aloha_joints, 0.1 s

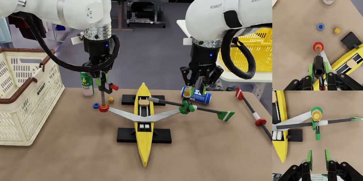R joints 10 -5 11 -118 1 114 17, 490 -208 195, -1 0 -100, 10 -100 0, 33. L joints -29 13 3 -96 1 111 -77, 568 129 182, 0 2 -100, 78 -62 -1, 26. Camera -93 -8 585, 83 1 -56, 2 -100 2
[-0.506, 0.232, 0.051, -1.680, 0.018, 1.930, -1.348, 0.29, 0.176, -0.090, 0.199, -2.067, 0.023, 1.987, 0.288, 0.37]

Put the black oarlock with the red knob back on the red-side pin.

[-0.494, 0.224, 0.043, -1.705, 0.010, 1.953, -1.174, 0.00, 0.175, -0.090, 0.199, -2.067, 0.023, 1.987, 0.288, 0.37]
